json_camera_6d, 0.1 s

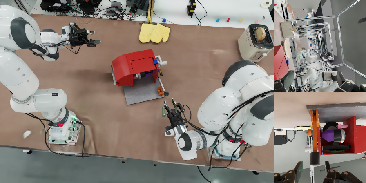R 196 57 1039, -24 -85 48, -97 20 -12, 45. L -241 -331 1012, 98 -5 -21, -21 -31 -93, 85. Camera 1110, 1 -44 -90
{"right": {"position": [0.196, 0.057, 1.039], "rotation": [-0.004, 0.492, 0.871, -0.972, 0.204, -0.119], "gripper": 0.045}, "left": {"position": [-0.241, -0.331, 1.012], "rotation": [0.024, -0.948, 0.317, -0.213, -0.315, -0.925], "gripper": 0.085}}

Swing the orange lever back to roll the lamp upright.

{"right": {"position": [0.197, 0.056, 1.037], "rotation": [-0.001, 0.490, 0.872, -0.972, 0.203, -0.116], "gripper": 0.046}, "left": {"position": [-0.241, -0.331, 1.012], "rotation": [0.025, -0.948, 0.317, -0.212, -0.315, -0.925], "gripper": 0.085}}
